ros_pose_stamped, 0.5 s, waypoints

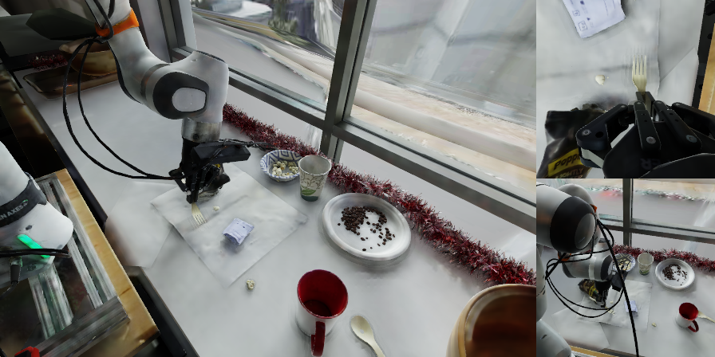R 317 -75 66, -32 -3 -95, -95 1 32, 10. Camera 121 -571 571, 51 55 -66, 74 -67 1
pose: {position: {x: 0.3165, y: -0.0746, z: 0.0664}, orientation: {x: 0.695, y: -0.700, z: -0.104, w: 0.129}}
gripper: {position: 0.0104}

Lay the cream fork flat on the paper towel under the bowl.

pose: {position: {x: 0.2993, y: -0.1062, z: 0.0417}, orientation: {x: 0.634, y: -0.738, z: 0.082, w: 0.215}}
gripper: {position: 0.0000}
